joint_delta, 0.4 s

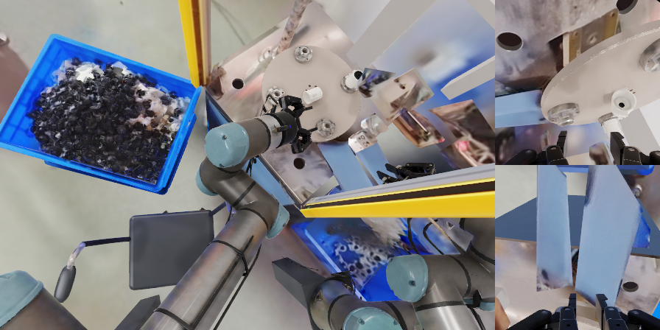R joints -104 -64 -143 -30 102 -40, 356 -509 809, 56 8 -83, -43 88 -21, 25. L joints 34 -50 86 -183 -106 29, 535 -337 821, 23 -83 -51, 96 9 28, 51. Camera 349 -40 1422, 17 -17 -97, -24 -96 13

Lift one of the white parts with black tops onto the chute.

R500500500500500500499 L503504431642512879501
